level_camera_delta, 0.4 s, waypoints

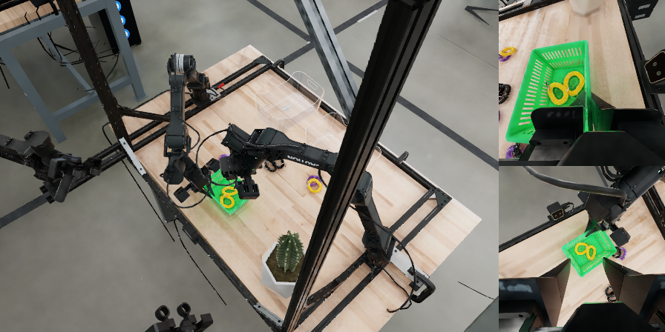R -49 1030 650, -41 91 8, -19 -17 97, 50. L -138 1166 673, 55 75 -36, -72 21 -66, 4. Camera 1223, 0 83 56, 100 0 0

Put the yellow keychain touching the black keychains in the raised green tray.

R518494492500500500501 L499510500501501500496
